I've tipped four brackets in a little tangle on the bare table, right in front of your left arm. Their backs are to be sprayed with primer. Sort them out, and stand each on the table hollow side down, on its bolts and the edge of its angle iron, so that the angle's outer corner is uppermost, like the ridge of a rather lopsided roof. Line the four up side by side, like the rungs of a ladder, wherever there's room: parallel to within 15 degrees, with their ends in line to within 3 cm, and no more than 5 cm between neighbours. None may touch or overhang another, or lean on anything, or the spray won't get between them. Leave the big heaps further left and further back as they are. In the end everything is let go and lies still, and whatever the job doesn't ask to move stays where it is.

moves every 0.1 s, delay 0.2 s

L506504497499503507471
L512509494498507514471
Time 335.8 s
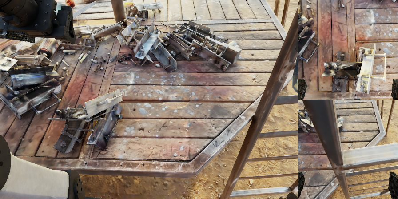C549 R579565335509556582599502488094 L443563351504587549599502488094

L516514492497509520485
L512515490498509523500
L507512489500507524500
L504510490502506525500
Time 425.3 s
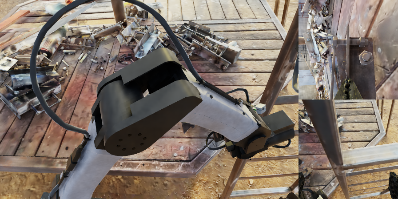C549 R579565335509556582599502488094 L536624348485542590518590461003

L498484511526494501498
L496487510525494502498
L495488510524494502498
L495487510523494502498
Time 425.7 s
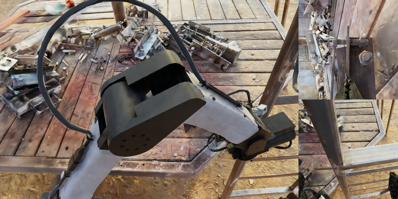C549 R579565335509556582599502488094 L538624348485539591519591464003

L494487510522494502498
L494487509522494502498
L494487509522494502498
L494487509522494502498
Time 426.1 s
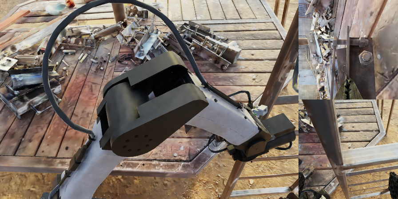C549 R579565335509556582599502488094 L538625349485537592520592466003

L494486509521494502498
L493485509520495502498
L494484507517495502498
L493483506515496502498
L492482505513496503498
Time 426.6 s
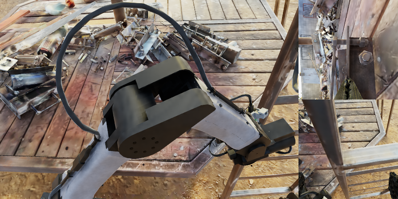C549 R579565335509556582599502488094 L539626349485532594519594472003

L492481505512497503498
L492481504511497503498
L492481504511497503498
L493481504510497503498
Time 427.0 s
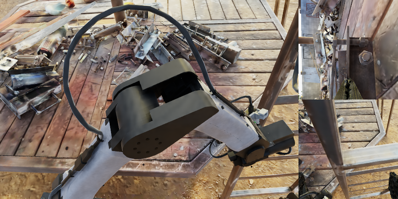C549 R579565335509556582599502488094 L539626349484528595521595475003

L494483503509497502498
L496485502507498501498
L498488500505499500498
L499491500503499500498
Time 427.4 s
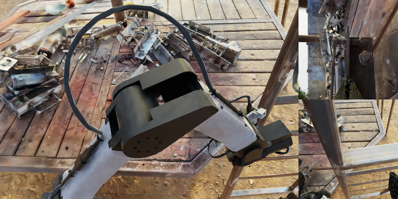C549 R579565335509556582599502488094 L538624350482522596518596481003

L500494500
L501495500
L502496500
L502497499
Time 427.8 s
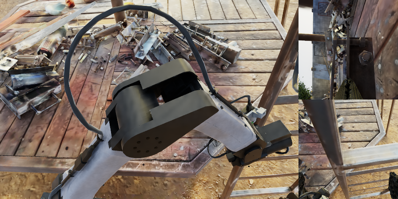C549 R579565335509556582599502488094 L537623351481519596517597485003

L502497500
L502497500
L503496500
L503497500
L503497500
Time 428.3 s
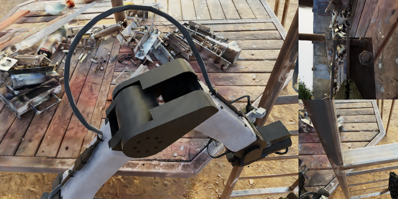C549 R579565335509556582599502488094 L537623350481519596517597485003

L502498500
hold
hold
hold
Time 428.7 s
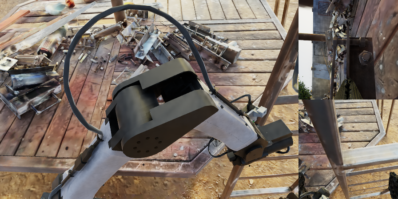C549 R579565335509556582599502488094 L537622351481519596518597485003

L501508500
L501516500
L501522500
L500528499
L499536498496501501498
L497544497493502503498
L496541497493502503530
L496537497493502503530
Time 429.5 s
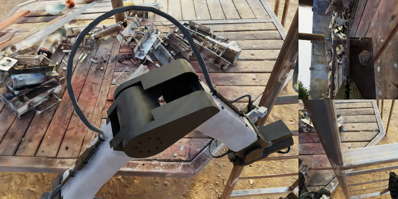C549 R579565335509556582599502488094 L538623351481518596520597486003

L496534497494502504520
L495535496493502505500
L495534496493502505500
L494535496493502505500
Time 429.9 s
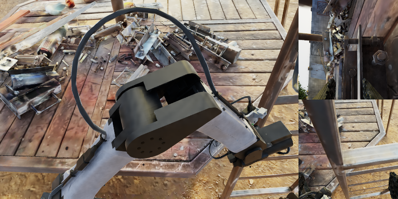C549 R579565335509556582599502488094 L538624351482519596522596485032

L495532493490501499510
L497526489486501493510
L499520487484501487525
L499515486483500484520
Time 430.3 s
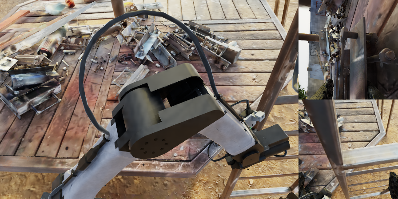C549 R579565335509556582599502488094 L538629350482522596522596482039

L499510485483500482519
L500514482480500481509
L504512469482501484505
L507511457484501487500
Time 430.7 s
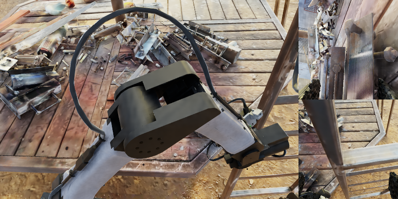C549 R579565335509556582599502488094 L538630349485531594535591476066

L506508457487501491500
L505489462488500491500
L502472472488499490500
L488459480489498491500
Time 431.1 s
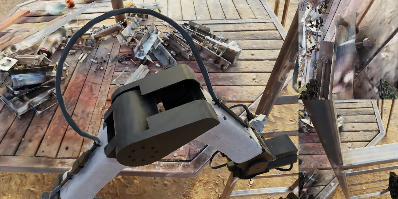C549 R579565335509556582599502488094 L540631340490539592544584469069

L477447484492498492500
L467443486495498494500
L459450486495499498500
L455458485495499501500
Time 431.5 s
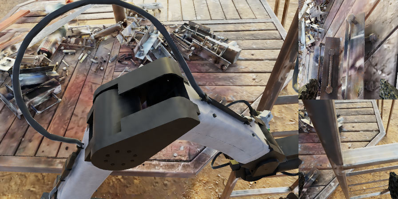C549 R579565335509556582599502488094 L539623335492544589549580465069

L455461485495499502500
L467473488495499501500
L478485490495500501500
L486496492495500502500
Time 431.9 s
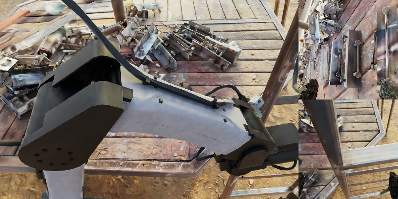C549 R579565335509556582599502488094 L528606332493544589552578466069

L489501493495500502500
L491499493495500501500
L492499494495500500500
L493498494496500500500
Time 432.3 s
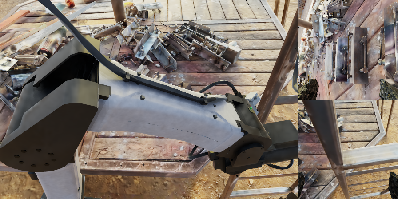C549 R579565335509556582599502488094 L525604332493544589551578465069

L495497496
L498498498
hold
hold
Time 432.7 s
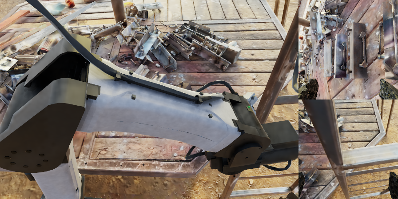C549 R579565335509556582599502488094 L523604330493548588551577462069

hold
hold
hold
hold
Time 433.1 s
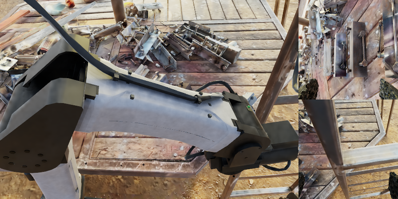C549 R579565335509556582599502488094 L523604330492548587551577462069

hold
hold
hold
hold
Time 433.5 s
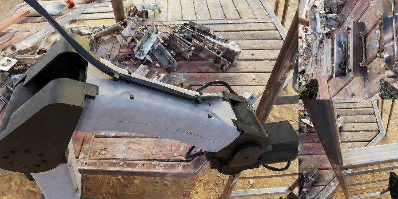C549 R579565335509556582599502488094 L523604330492548587551577462069

hold
hold
hold
hold
